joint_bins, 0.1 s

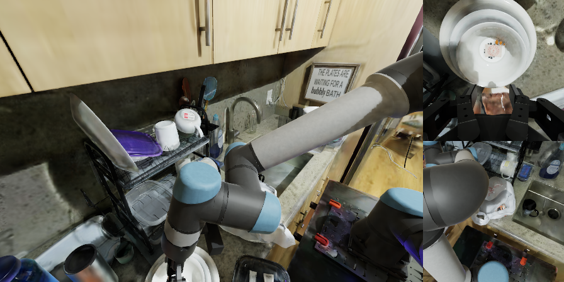R joints -142 -68 101 -140 -85 163, 418 531 323, 17 25 -95, -83 56 0, 47. Camera 207 602 800, 57 -64 -51, -75 -66 -3

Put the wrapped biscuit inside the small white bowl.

done
